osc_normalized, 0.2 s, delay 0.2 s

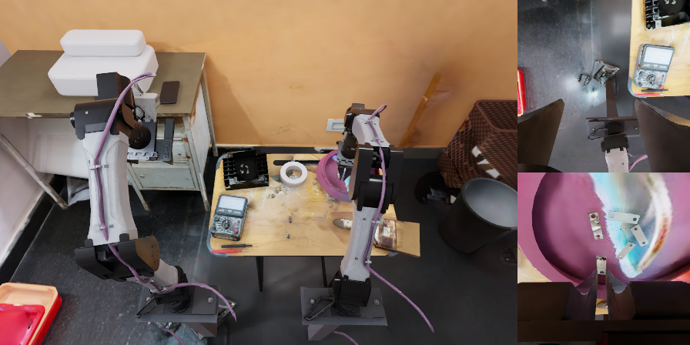R 397 -274 50, 4 1 -100, -20 -98 -2, 9. L 273 269 312, 48 -1 -88, -3 -100 -1, 87. Camera -178 -24 905, 57 4 -82, 2 -100 -3

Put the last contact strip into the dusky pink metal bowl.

[-0.006, -0.008, -0.041, -0.002, 0.002, 0.020, 1.00, 0.000, 0.000, 0.000, 0.000, 0.000, 0.000, -1.00]
